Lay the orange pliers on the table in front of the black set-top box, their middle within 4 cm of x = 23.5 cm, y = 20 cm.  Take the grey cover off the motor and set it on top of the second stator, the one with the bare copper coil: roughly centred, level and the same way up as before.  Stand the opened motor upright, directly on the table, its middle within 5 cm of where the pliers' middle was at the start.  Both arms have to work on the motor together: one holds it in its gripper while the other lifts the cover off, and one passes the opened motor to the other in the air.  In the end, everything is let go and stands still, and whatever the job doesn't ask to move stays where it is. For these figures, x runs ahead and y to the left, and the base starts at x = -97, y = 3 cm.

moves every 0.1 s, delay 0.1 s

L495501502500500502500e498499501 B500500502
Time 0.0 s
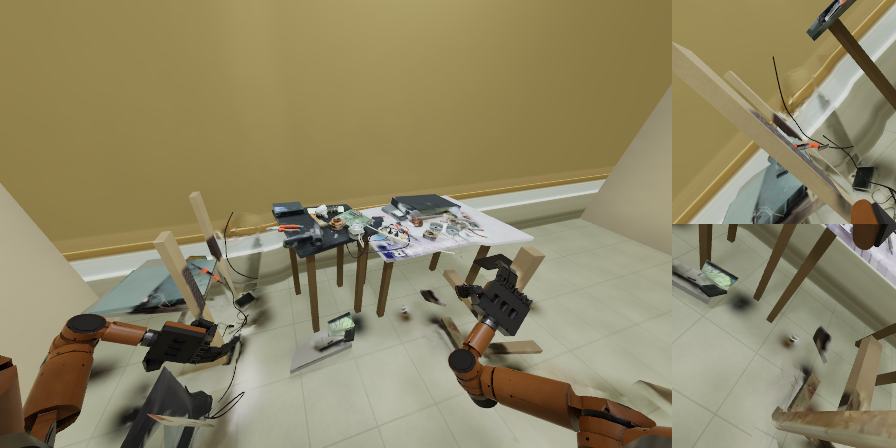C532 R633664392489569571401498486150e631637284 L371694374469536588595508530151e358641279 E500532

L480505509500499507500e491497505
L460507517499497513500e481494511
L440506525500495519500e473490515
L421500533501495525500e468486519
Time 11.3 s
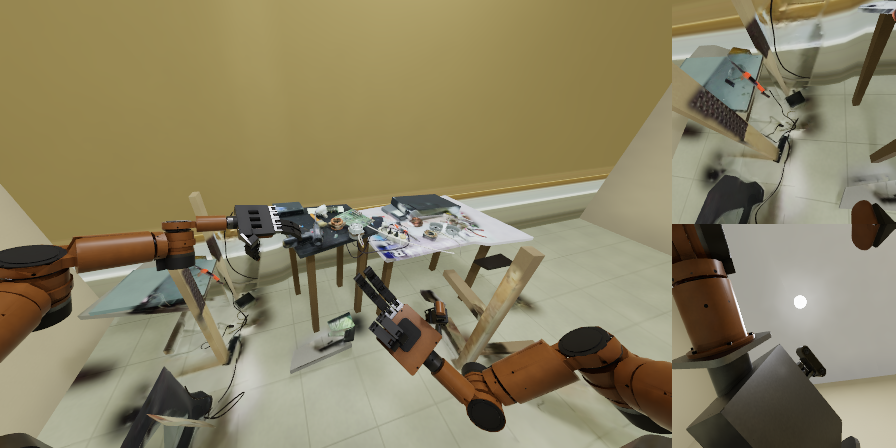C532 R544609333499407464599505484150e639622311 L432636424476595518546496589151e343581337 E500532

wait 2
B503502494
B507505489
B510507483
B513509481
B514510478
B514510476
B514511476
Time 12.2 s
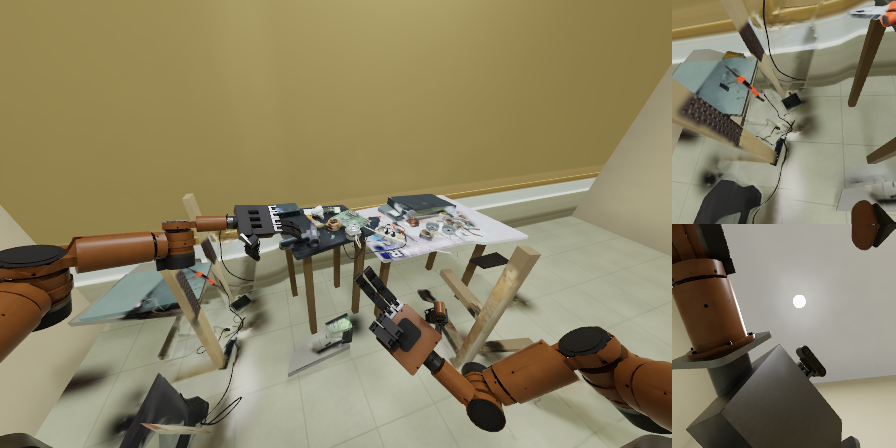C531 R543605334499407464599505484150e637618312 L431633425476595518546496588151e342577337 E500532

B514511475
B514511475
B514511475
B514511475
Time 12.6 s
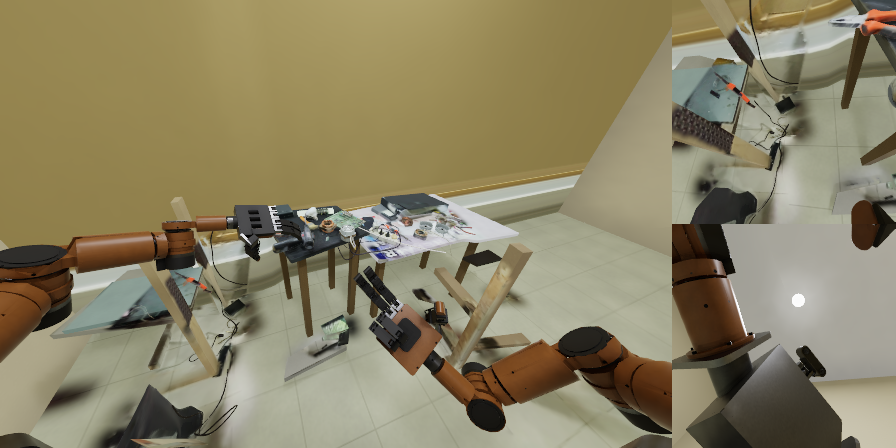C531 R545603337499407464598505483150e640616314 L434631430476595518547496588151e344575342 E500532

B514511475
B514511475
B514511475
B514511475
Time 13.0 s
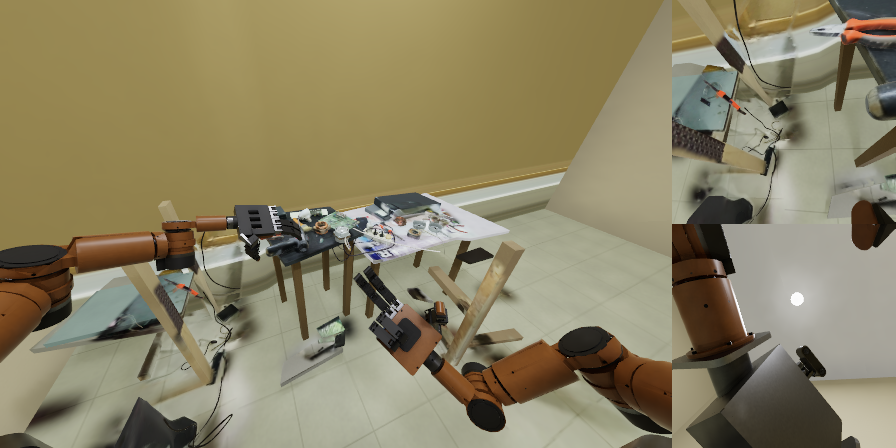C531 R545605333499407464599505484150e639618311 L433633425476595518546496588151e344577336 E500532

B514511475
B515511475
B515511475
B514511475
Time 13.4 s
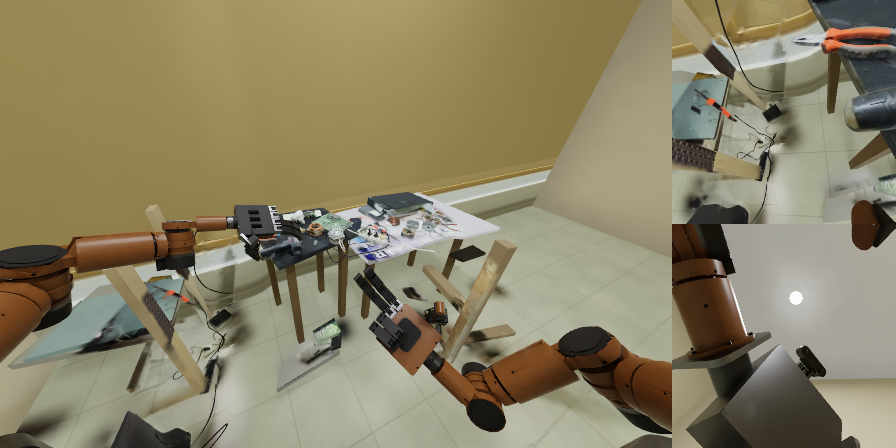C532 R543610332499407464599505484150e638623310 L431638424476595518546496588151e342582335 E500532

B514511475
B514511475
B514511475
B514511475
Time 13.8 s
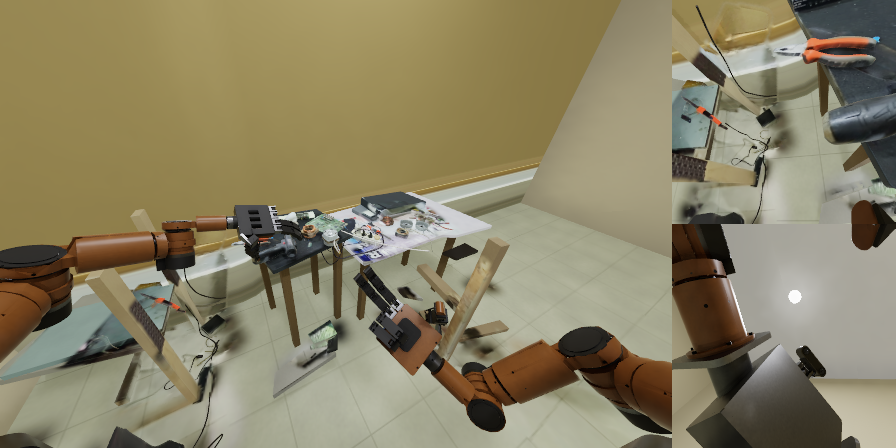C532 R544607333499407464599505484150e639621311 L432635424476595518546496589151e343579335 E500532

B514511475
B514511475
B514511475
B514511475
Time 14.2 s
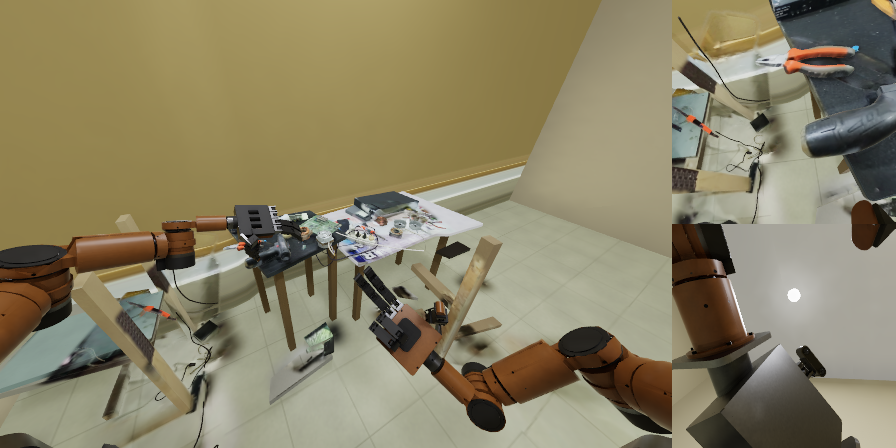C532 R542606336499407464599505484150e636620314 L430634428476595518547496588151e341578339 E500532

B514511475
B514511475
B514511475
B514511475
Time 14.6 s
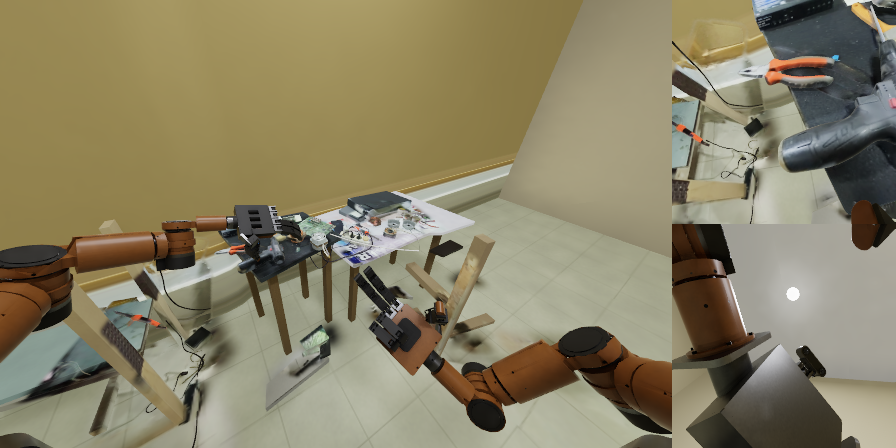C531 R542606333499407464599505484150e637619310 L431634425476595518547496588151e341578336 E500532

B514511475
B514511475
B514511475
B514511475
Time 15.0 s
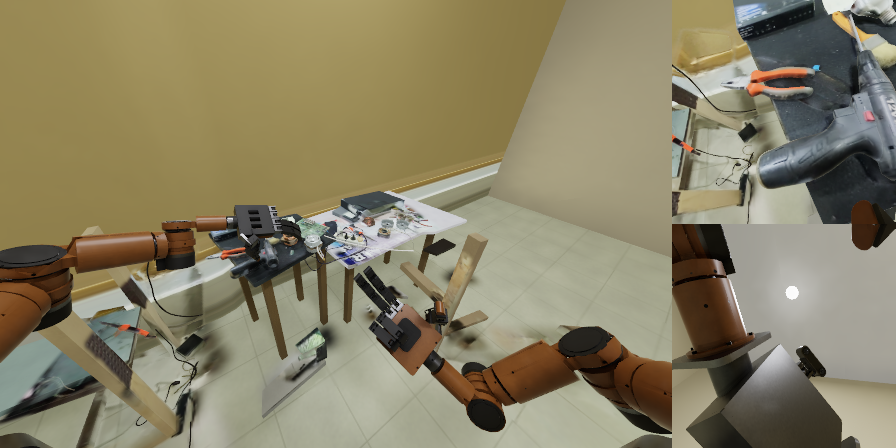C532 R543606331499407464599505484150e638619309 L432633423476595518547496588151e342578334 E500532

B513511475
B513511475
B513511475
B514511474
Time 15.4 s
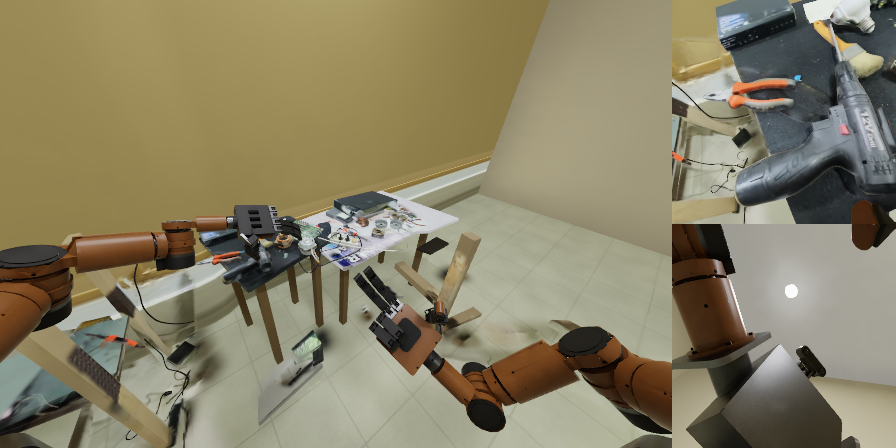C532 R545608333499407464598505483150e639622310 L434636425476595518547496588151e344580338 E500532

B514512474
B514512475
B514512475
B513511475
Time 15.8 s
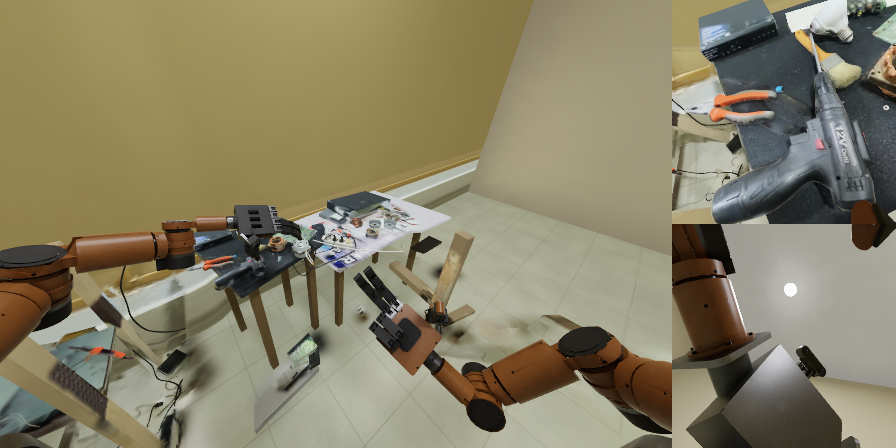C532 R541608333500407464599505485150e636621312 L428635423475595517546496589151e340580334 E500532

B513511475
B513511475
B513511475
B514511475
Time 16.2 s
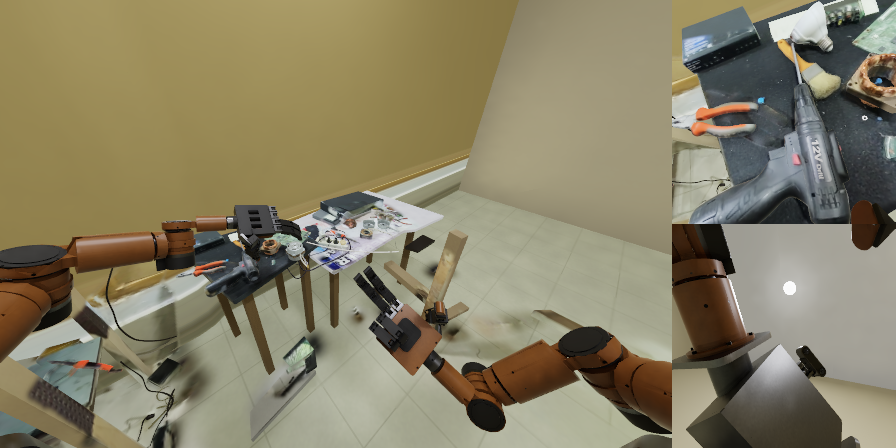C532 R545607335499407464599505484150e639620313 L432634426476595518546496589151e344579338 E500532

B514511475
B514511475
B514511475
B513511475
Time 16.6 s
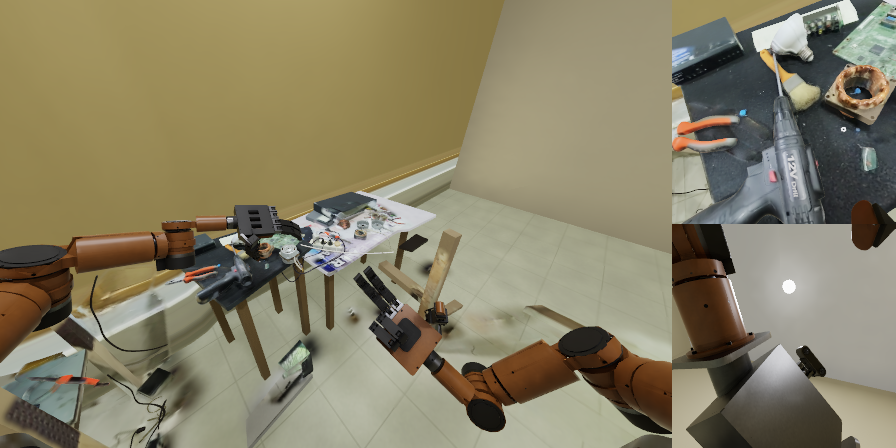C532 R541606334499407464599505484150e635619312 L429634425476595518546496588151e340578337 E500532

B513511475
B513511475
B513511475
B513511475
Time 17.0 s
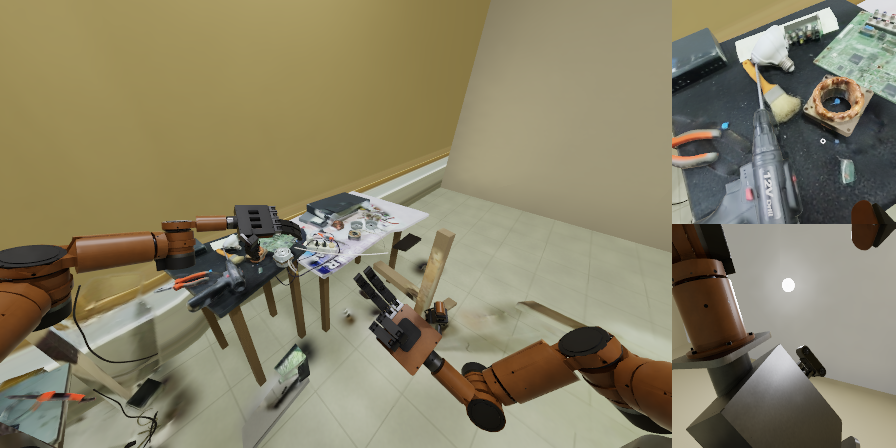C531 R542604335499407464599505484150e637617313 L431631427476595518547496588151e341576339 E500532

B513511475
B510509480
B507507486
B504505491
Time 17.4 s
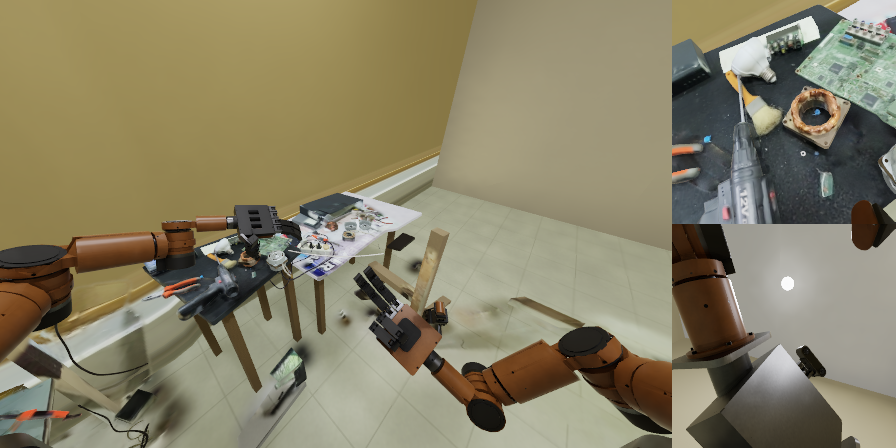C532 R543606332500407464599505485150e638620311 L430634423475595517545496589151e341578332 E500532

B501504494
hold
hold
hold
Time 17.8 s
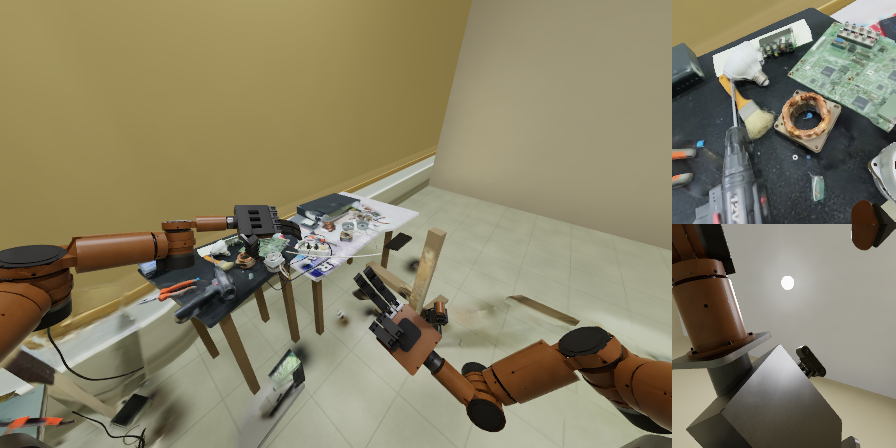C532 R544608333500407464599505485150e639621312 L431636423475595517545496589151e343580334 E500532

hold
L500502501500500500491
L500505501499501500491
L500509501499501500484
L499511502500500500484
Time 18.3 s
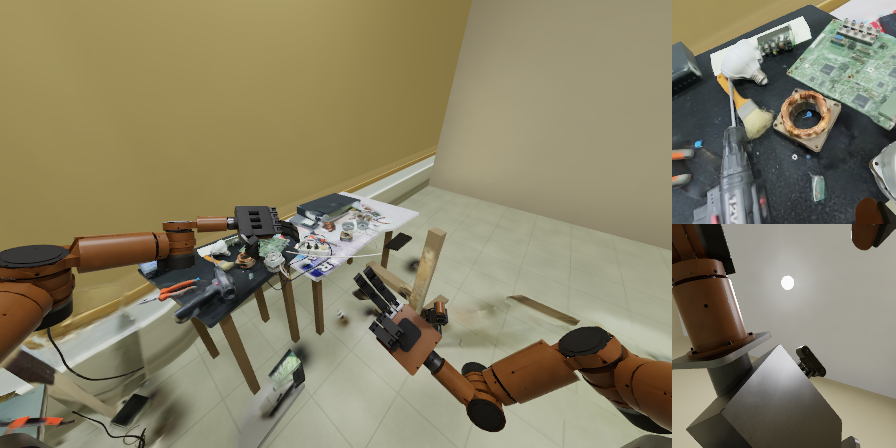C532 R542606332500407464599505486150e637620312 L429636422475595517546496589127e342579331 E500532

L500512502500500500484
L500512502500500500485
L500511501500500500491
L500512501499501500490
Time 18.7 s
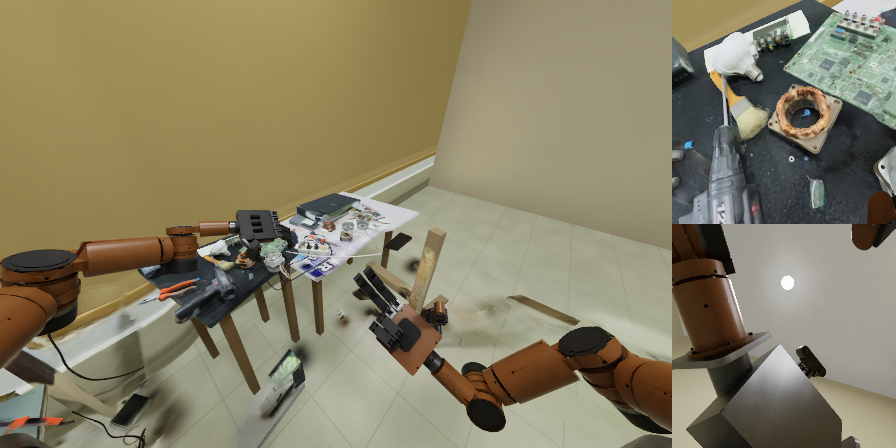C532 R542606332500407464599505486150e637620312 L428641423475595517546496589103e344582331 E500532

L500512500
L500512500
L501512500
L501512500
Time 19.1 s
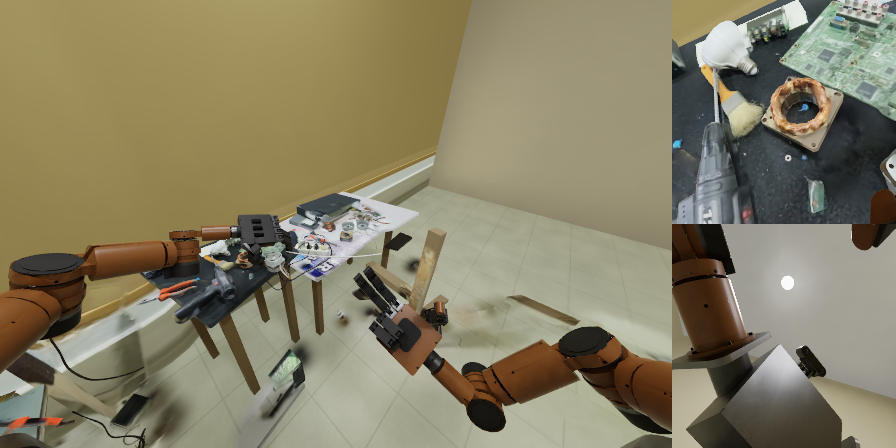C532 R542606332500407464599505486150e637620312 L429646423476596517546497589102e347585331 E500532

L500512499
L500512499
L500512500
L500512500
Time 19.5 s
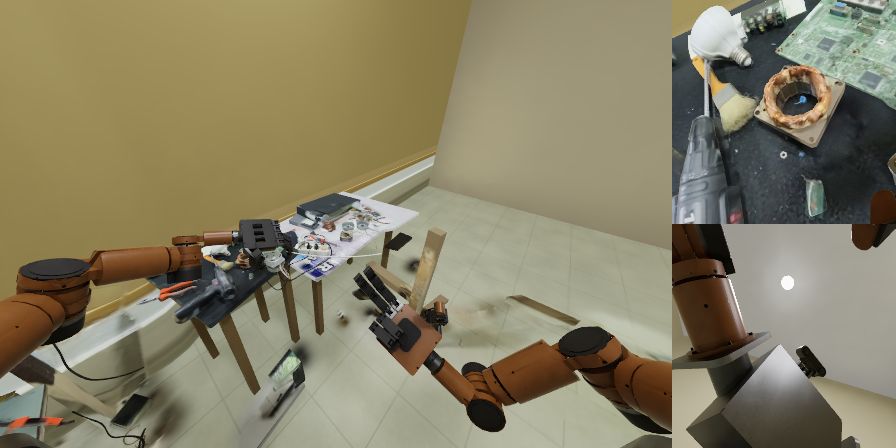C532 R542606332500407464599505486150e637620312 L428651423476596517546497589102e349588331 E500532

L500511500
L501510500
L502506501500500500485
L502502502500500500485
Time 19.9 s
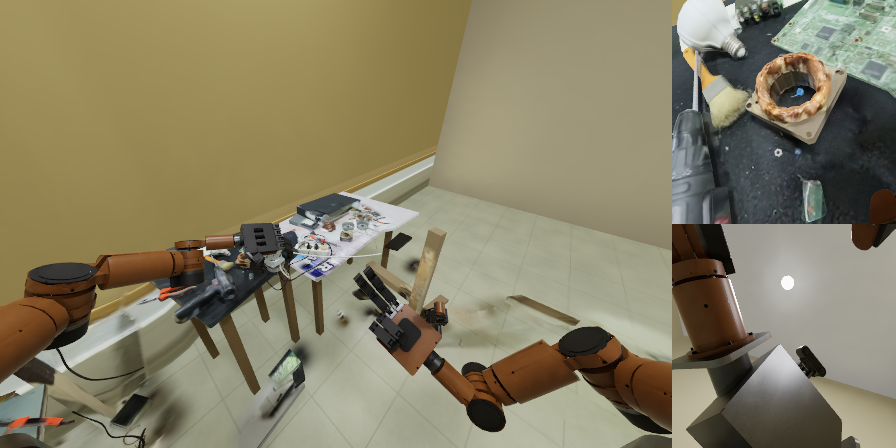C532 R542606332500407464599505486150e637620312 L429655423476596516546497589087e351590331 E500532

L502500502500500500492
L501500501500500500492
L500500500500500500477
L500500500500500500478
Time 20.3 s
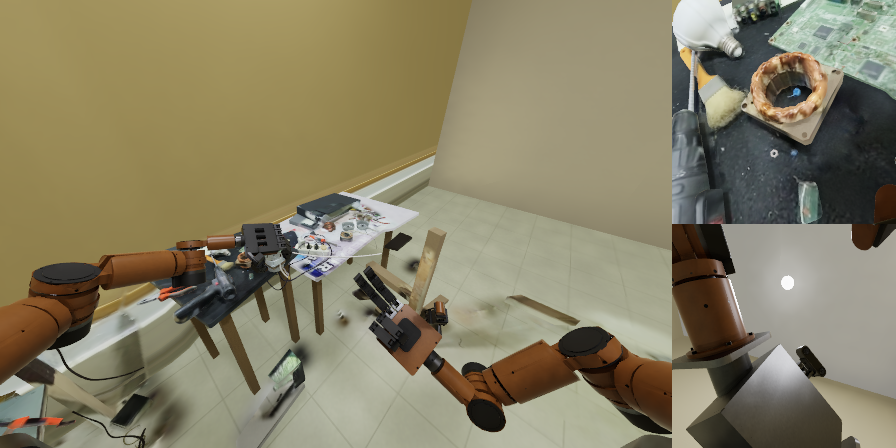C532 R542606332500407464599505486150e637620312 L429656424476596516546497589065e352590331 E500532

hold
hold
hold
hold
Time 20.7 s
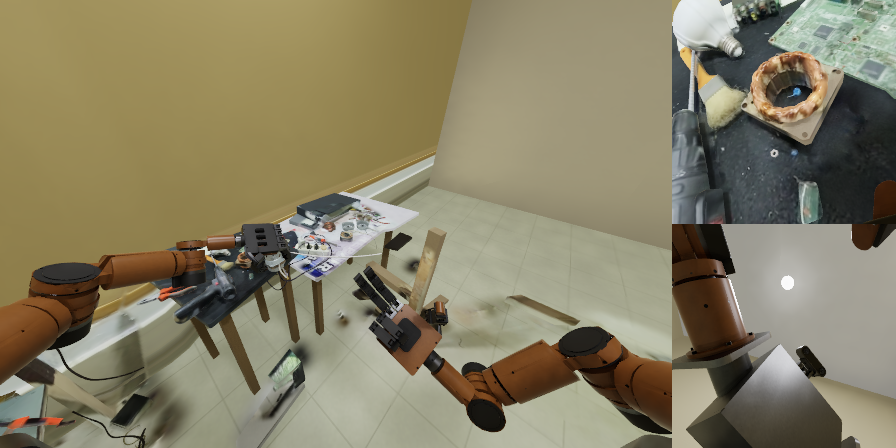C532 R542606332500407464599505486150e637620312 L429656424475596516546497589059e352590331 E500532

hold
L500497500
L500495500
L500492500
L500489500
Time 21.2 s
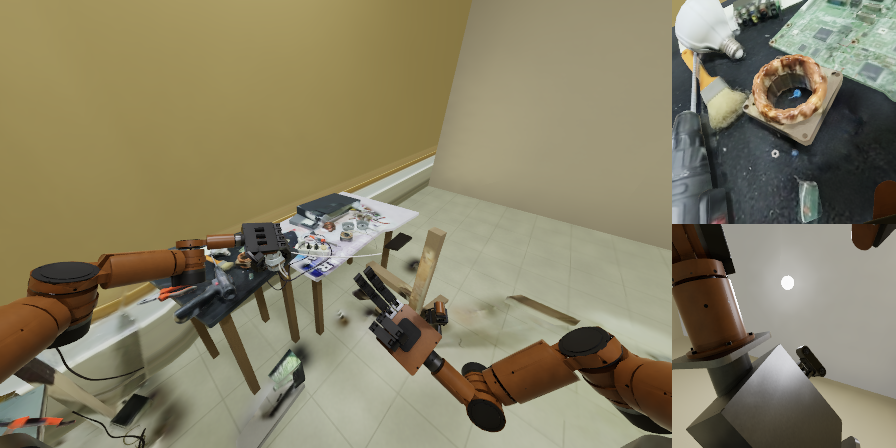C532 R542606332500407464599505486150e637620312 L429654424476596516546497589058e351589331 E500532

L499489500
L498489500
L498488499
L498489499
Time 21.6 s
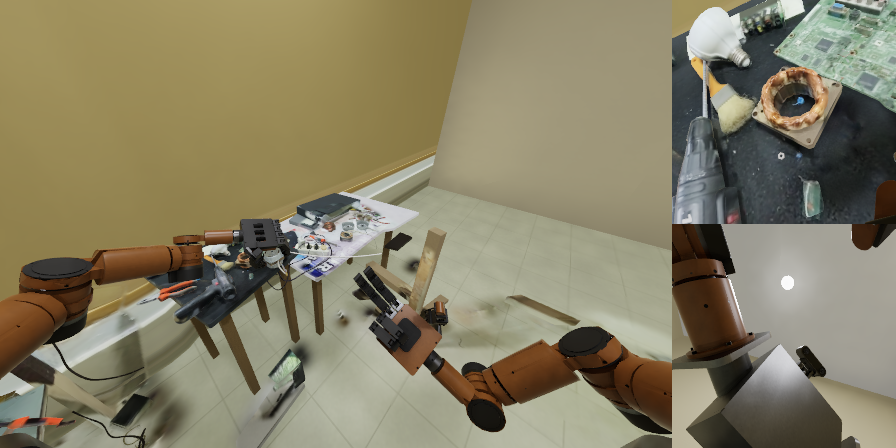C532 R542606332500407464599505486150e637620312 L429649423476596516546497589058e348586331 E500532

L498489499
L498489498
L498488499
L498488499
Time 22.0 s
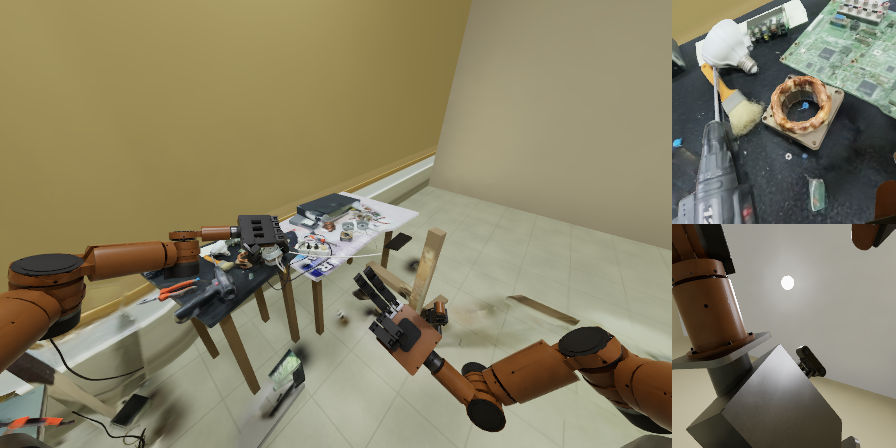C532 R542606332500407464599505486150e637620312 L428644423476596516546497589058e345584331 E500532

L498491499
L498494500
L499497500
hold
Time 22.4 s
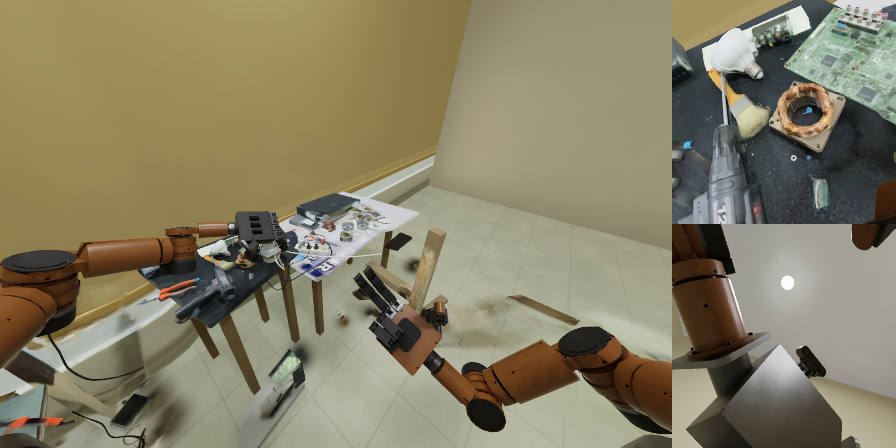C532 R542606332500407464599505486150e637620312 L428641422476596516546497589058e344582331 E500532

hold
hold
L503498500e500501500
L514492501501499498500e504502501
L527484502503499497500e510502503
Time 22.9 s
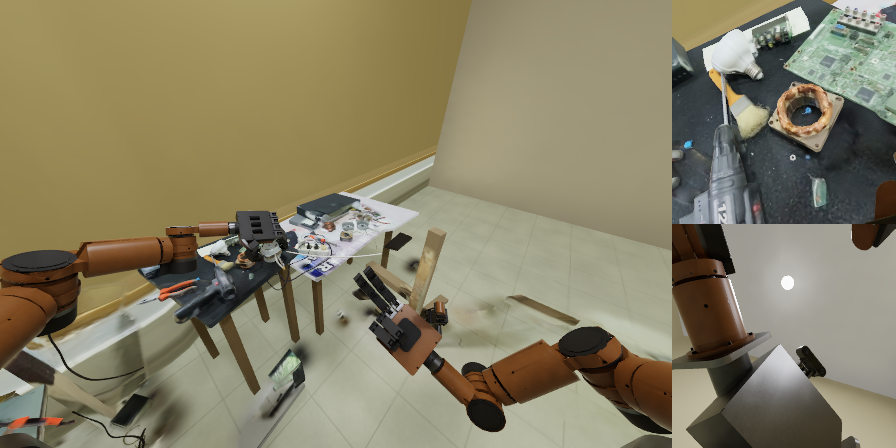C532 R542606332500407464599505486150e637620312 L430639423476596517545495589058e345582332 E500532

L539477500503499497500e515501506
L549470498503499496500e521500507
L557464494503500495500e525500508
L561460487502500495500e528500508
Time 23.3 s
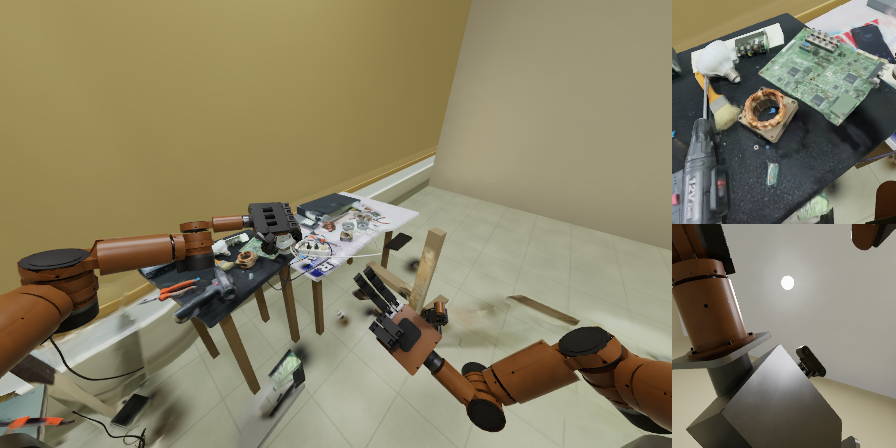C532 R542606332500407464599505486150e637620312 L450627422481596522543488589058e353582334 E500532

L563458479501500496500e531500507
L564456472500501497500e534499507
L561457464500502497500e535498505
L558458454498504497500e535498503
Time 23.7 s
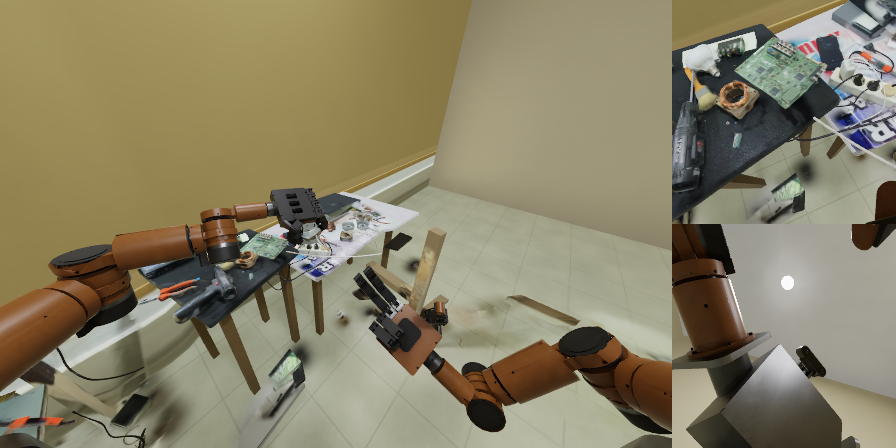C532 R542606332500407464599505486150e637620312 L477609411486597522543486589059e367582337 E500532

L550461452499505500500e536497502
L546463444497506501500e537496500
L539468442498507502500e536496499
L532471442498508502500e532496497
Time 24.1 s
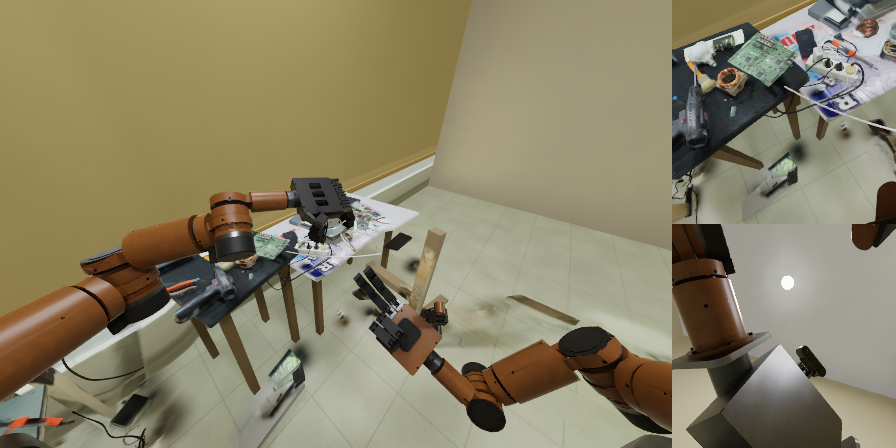C532 R542606332500407464599505486150e637620312 L496593388485597520551490586059e382581338 E500532

L523476445498508504500e530496496
L517480449499508504500e527496495
L513483455500507503500e522497495
L508488464500506503500e518497496
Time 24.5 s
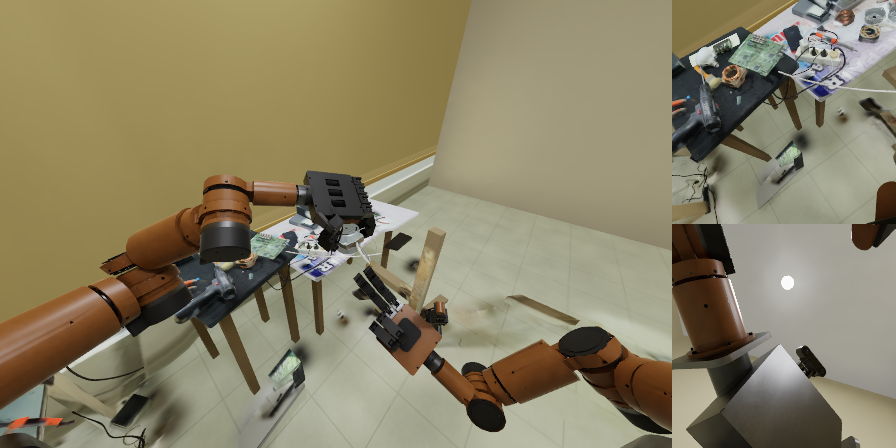C532 R542606332500407464599505486150e637620312 L504585366481596521560495580059e394580336 E500532

L504492474500505503500e513498497
L502495485e508499498
L501497494e503500499
L501499499
